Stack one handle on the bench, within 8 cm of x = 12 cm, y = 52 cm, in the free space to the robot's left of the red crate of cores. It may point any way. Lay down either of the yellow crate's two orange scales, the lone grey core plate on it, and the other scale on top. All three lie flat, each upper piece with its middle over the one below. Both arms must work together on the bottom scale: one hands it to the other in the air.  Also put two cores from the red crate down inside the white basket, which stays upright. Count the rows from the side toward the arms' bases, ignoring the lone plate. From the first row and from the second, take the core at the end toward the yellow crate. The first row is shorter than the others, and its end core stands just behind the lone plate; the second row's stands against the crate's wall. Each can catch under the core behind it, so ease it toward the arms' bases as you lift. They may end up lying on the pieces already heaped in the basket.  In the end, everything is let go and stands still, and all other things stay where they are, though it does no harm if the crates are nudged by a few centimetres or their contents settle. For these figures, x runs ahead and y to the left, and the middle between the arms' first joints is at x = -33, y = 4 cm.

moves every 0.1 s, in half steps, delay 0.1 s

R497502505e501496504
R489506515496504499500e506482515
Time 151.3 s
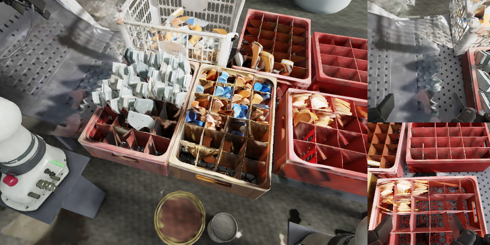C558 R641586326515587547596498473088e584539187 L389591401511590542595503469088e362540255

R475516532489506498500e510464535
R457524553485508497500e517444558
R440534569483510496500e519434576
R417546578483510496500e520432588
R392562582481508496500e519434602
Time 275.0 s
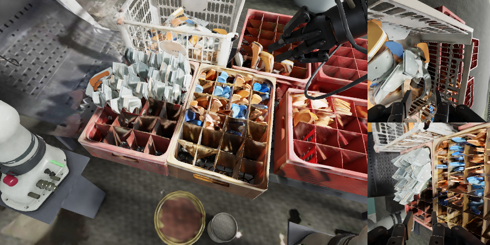C558 R554585351433571522568571479032e594517219 L490607468576562482560422485040e396540371

L490434502
L496470501
L500492500
L500504500
hold
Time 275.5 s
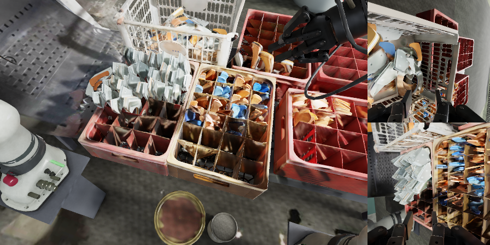C558 R554585351433571522568571479032e594517219 L488593468576562482560422485040e394538369

hold
hold
hold
hold
hold
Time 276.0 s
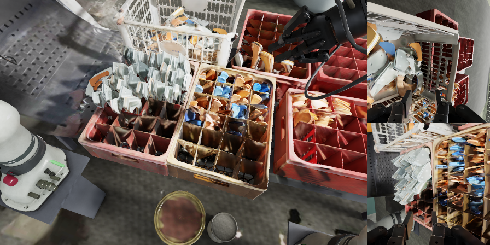C558 R554585351433571522568571479032e594517219 L488593468576562482560422485040e394538370

hold
hold
hold
hold
hold
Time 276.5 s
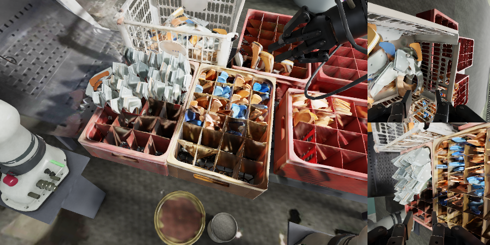C558 R554585351433571522568571479032e594517219 L488593468576562482560422485040e394538370

hold
hold
hold
hold
hold
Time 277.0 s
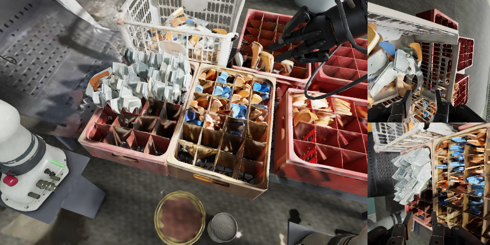C558 R554585351433571522568571479032e594517219 L488593468576562482560422485040e394538370

done
